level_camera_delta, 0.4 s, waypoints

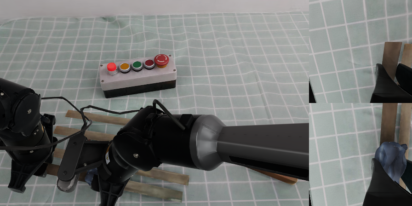R -113 465 176, -44 89 8, 16 -1 99, 31. L -234 460 199, -17 99 1, 16 2 99, 21. Camera 517, -3 80 60, 100 3 0

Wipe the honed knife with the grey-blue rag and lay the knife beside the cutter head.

R560520490497501496494 L500500501500500499479
